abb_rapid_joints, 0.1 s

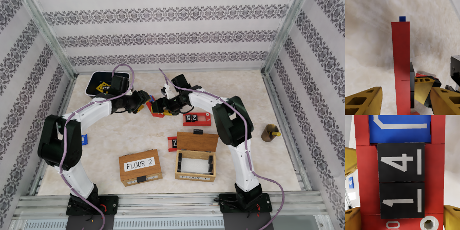R joints 29 125 93 -26 -43 23, 396 43 85, 1 78 -63, 34 -59 -73, 70. L joints -18 102 70 -17 22 -54, 424 105 124, 47 -53 -71, 28 -67 69, 44. Camera -167 -41 893, 56 2 -83, -1 -100 -3
T_ROB_R: MoveAbsJ [29.2,125.4,93.3,-26.0,-42.7,22.7], vmax, fine, tool0;
T_ROB_R: g_MoveTo 70.0;
T_ROB_L: MoveAbsJ [-18.4,101.5,70.3,-17.4,21.8,-53.7], vmax, fine, tool0;
T_ROB_L: g_MoveTo 43.8;

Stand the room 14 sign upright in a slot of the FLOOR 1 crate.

T_ROB_R: g_MoveTo 59.0;
T_ROB_L: MoveAbsJ [-18.9,102.9,70.4,-16.5,21.5,-55.4], vmax, fine, tool0;
T_ROB_L: g_MoveTo 44.3;
